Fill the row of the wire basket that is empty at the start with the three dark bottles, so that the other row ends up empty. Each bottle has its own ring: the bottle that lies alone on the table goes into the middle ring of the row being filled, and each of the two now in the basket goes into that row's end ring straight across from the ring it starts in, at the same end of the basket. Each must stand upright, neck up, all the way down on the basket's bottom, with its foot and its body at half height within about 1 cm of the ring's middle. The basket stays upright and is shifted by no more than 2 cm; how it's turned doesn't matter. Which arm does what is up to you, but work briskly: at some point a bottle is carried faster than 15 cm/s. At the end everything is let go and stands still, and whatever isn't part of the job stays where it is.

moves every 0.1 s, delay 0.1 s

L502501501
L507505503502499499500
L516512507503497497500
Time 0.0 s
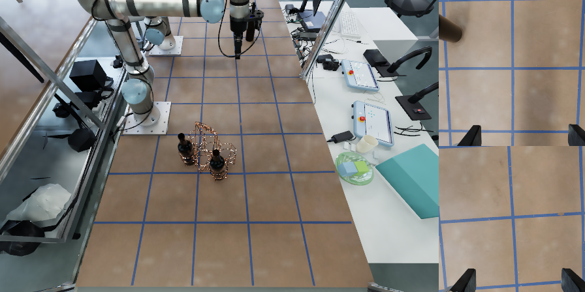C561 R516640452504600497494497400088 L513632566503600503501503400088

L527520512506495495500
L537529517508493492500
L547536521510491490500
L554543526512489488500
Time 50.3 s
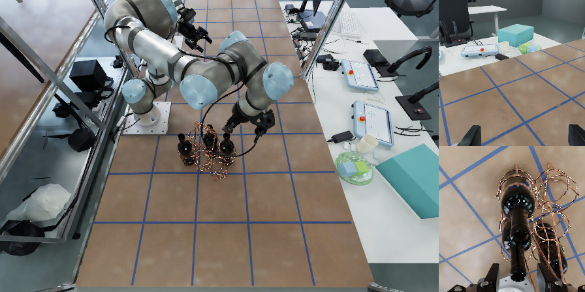C561 R501644350464591521451500413043 L479651484578543455450500413089

R499475499
R500475499
R500476499
R500482499
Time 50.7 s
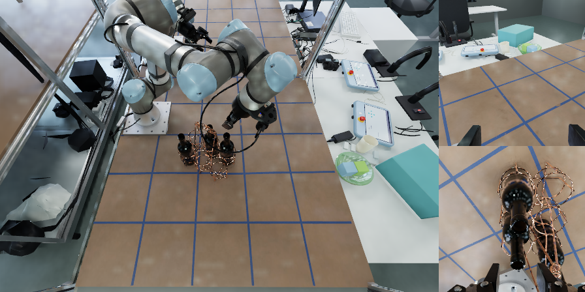C561 R501638350464591520451500413043 L479651484578543455450500413089

R500488499
R500494499
R500497499
hold
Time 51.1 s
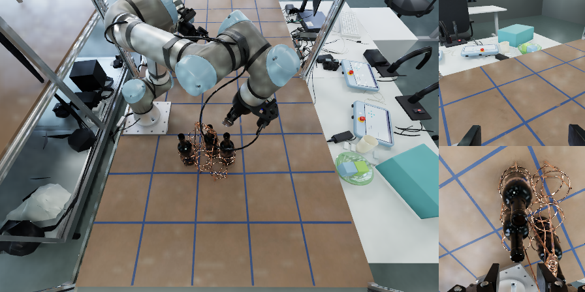C561 R501635350464591520451500413043 L479651484578543455450500413089

hold
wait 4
R499501500500501500500
R495500499499505499500
R490499497498511499500
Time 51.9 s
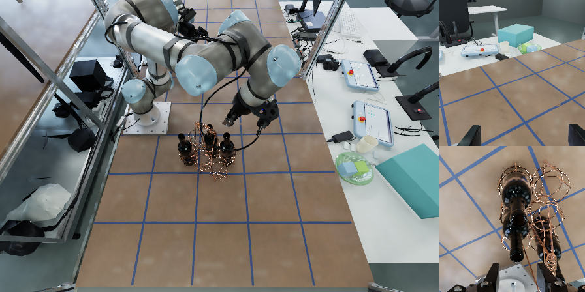C561 R501635350464591521451500413043 L479651484578543455450500413089

R483497495496518498500
R476496494495525498500
R470495492493532497500
R464495492493539497500
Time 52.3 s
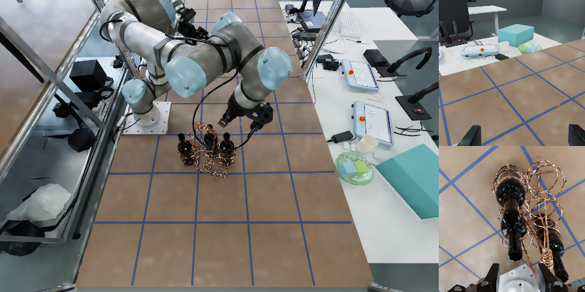C561 R497635349468592523440499420043 L479651484578543455450500413089

R459496492492546497500
R454497493492552497500
R451499494492557497500
R449501496492561497500
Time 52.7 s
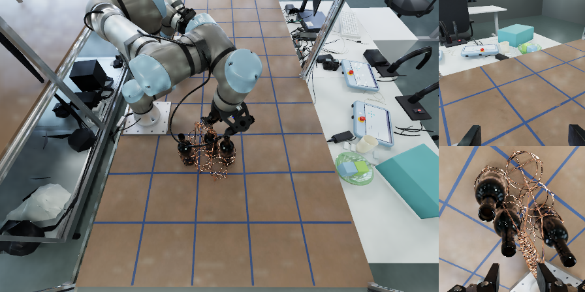C561 R488635346479594527416496447043 L479651484578543455450500413089

R448504498493564496500
R449506501494566496500
R450509503496568496500
R452512505497569496500
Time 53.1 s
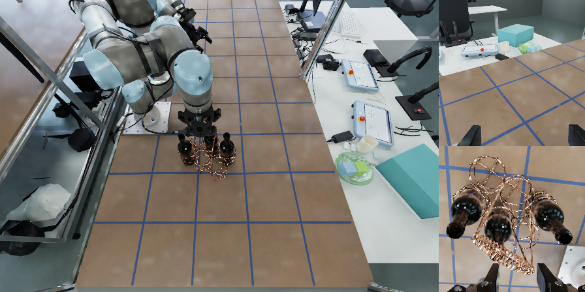C561 R474636345498596527400497504043 L479651484578543455450500413089

R455515507499569495500
R458518508500568495500
R461520509501566494500
R465522510502563493500
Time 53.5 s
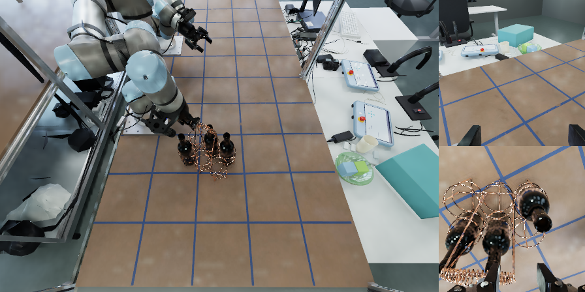C561 R462640347516596522418501557043 L479651484578543455450500413089

R469523510503560493500
R473523509504556492500
R477523508504552492500
R481522507504547492500
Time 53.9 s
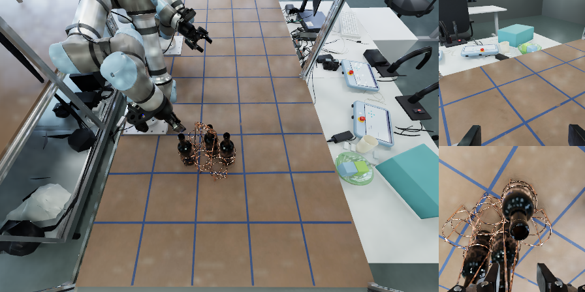C561 R456645349529595513450503587043 L479651484578543455450500413089

R485521505504541493500
R488518504504535494500
R491515503503527495500
R494510502503520496500
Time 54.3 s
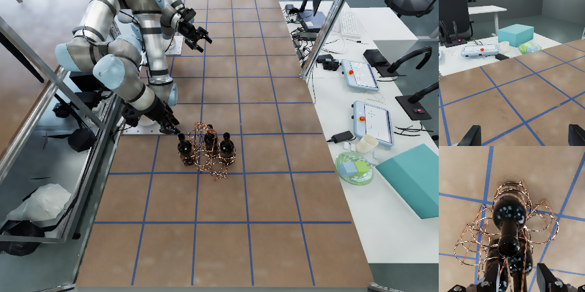C561 R452650350538593505484501599043 L479651484578543455450500413089

R496506502502512497500
R498503501501507498500
R499501501500504499500
hold
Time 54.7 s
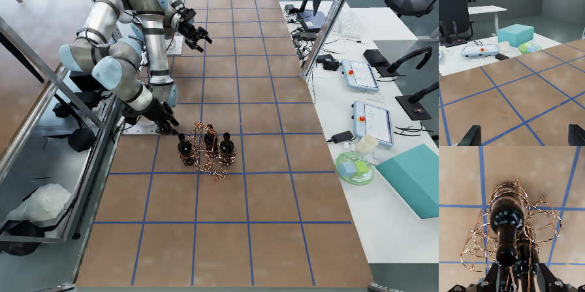C561 R450652351540591501497500600043 L479651484578543455450500413089

hold
hold
hold
hold
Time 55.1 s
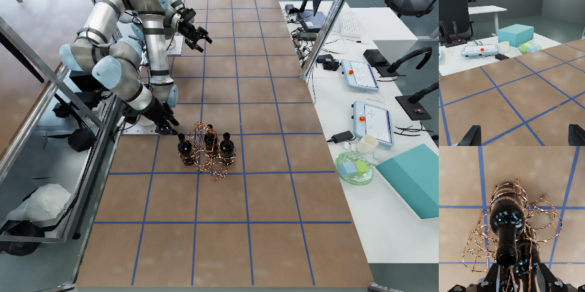C561 R450652351541591500499500600043 L479651484578543455450500413089

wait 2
R501504495500499500509
R502508491500499500509
R502512487500499500509
R503516485500499500509
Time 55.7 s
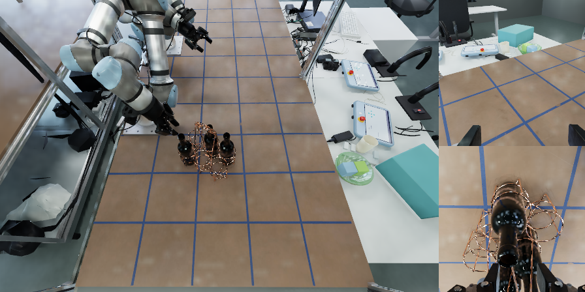C561 R450653349541591500498500600050 L479651484578543455450500413089

R502516486
R504518489
R506520492
R508521495
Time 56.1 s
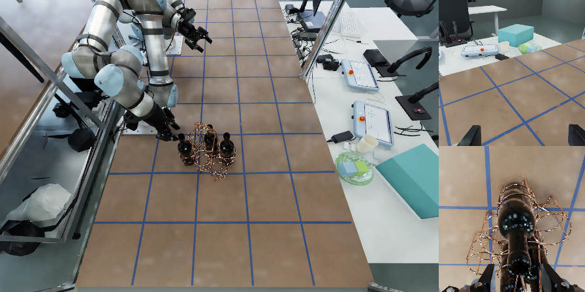C561 R451657346541591500498501600052 L479651484578543455450500413089

R509523497
R509522499
R508520500
R507517500
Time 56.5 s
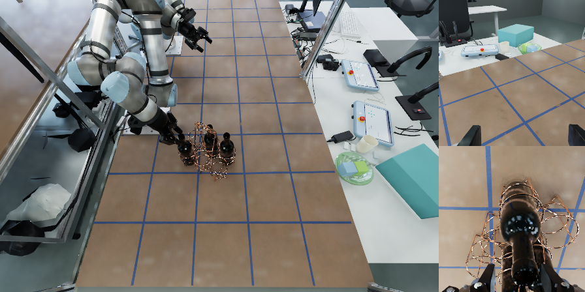C561 R453662345541591500498501600052 L479651484578543455450500413089

R506514500
R505512500
R503508500501500500460
R502506501501500500460
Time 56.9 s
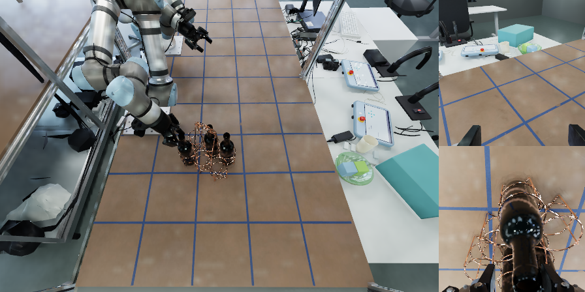C561 R455665345541591500498501600052 L479651484578543455450500413089

R501503501500500500460
R500502501
R500501500500500500461
R500501500500500500469
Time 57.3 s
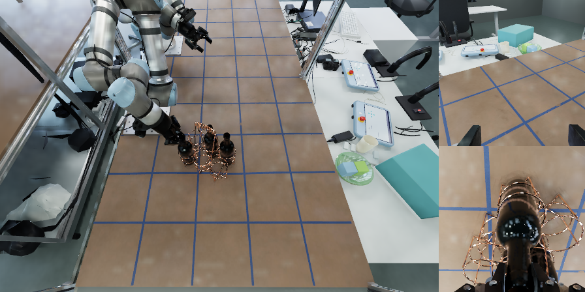C561 R455665345541591501498500600030 L479651484578543455450500413089

R500501500500500500469
R500501500500500500469
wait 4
R500498501
R500494501
R500488501
R500482501
R501478500
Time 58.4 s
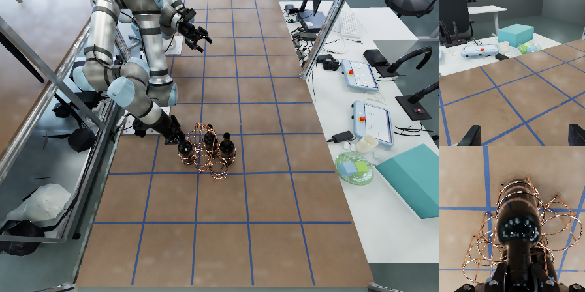C561 R455665346541591501498500600031 L479651484578543455450500413089

R501476500
R501475500
R501474500
R501476500
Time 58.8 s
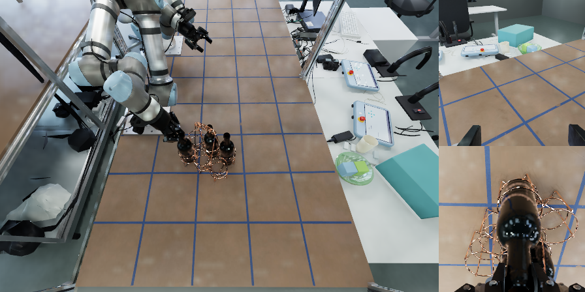C561 R455659346541591501498500600031 L479651484578543455450500413089

R501476500
R500476500
R500475500
R500475500
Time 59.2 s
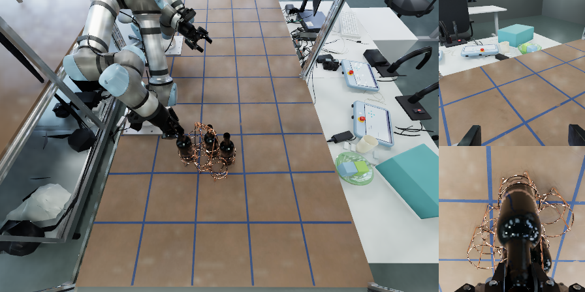C561 R455654346541591501498500600031 L479651484578543455450500413089

R500474500
R500474500
R500476500
R500476500
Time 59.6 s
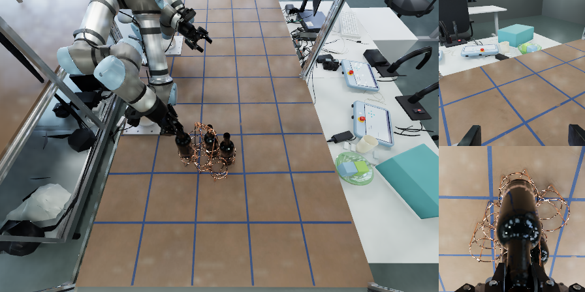C561 R456648346541591501498500600031 L479651484578543455450500413089

R499476500
R499475500
R499474499
R499474499
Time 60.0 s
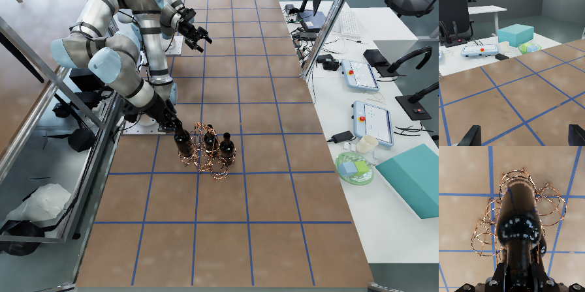C561 R455642346541591501498500600031 L479651484578543455450500413089

R500474499
R500476500
R500482500
R500488500
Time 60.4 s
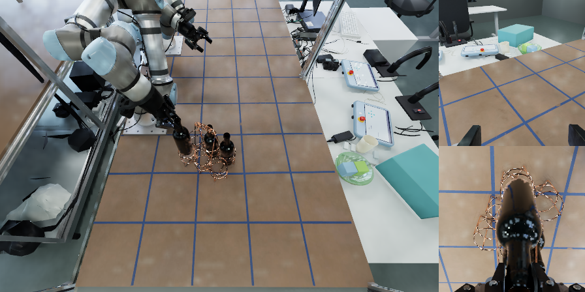C561 R455636346541591501498500600031 L479651484578543455450500413089

R500493500
R500497499
hold
hold
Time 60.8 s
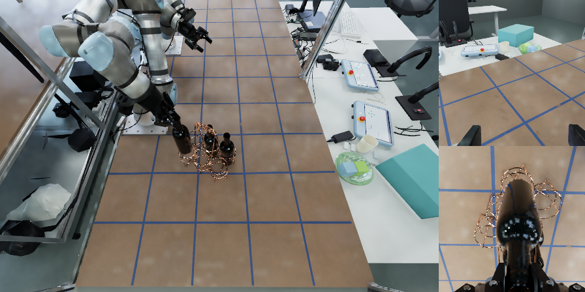C561 R456634346541591501498500600031 L479651484578543455450500413089

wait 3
R499501506500501500490
R499502512500503500490
R498502518500504500490
R498502521500505500490
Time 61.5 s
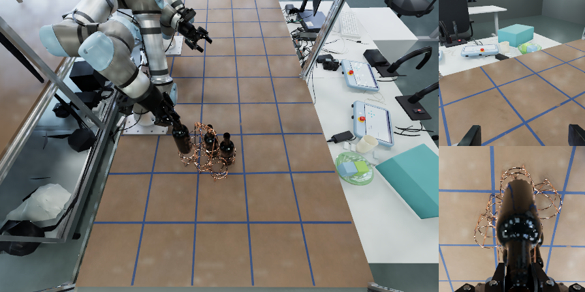C561 R455634347541591500499500600031 L479651484578543455450500413089

R501501522499506500490
R504501523500507500490
R506501523500508500490
R508500522500508500490
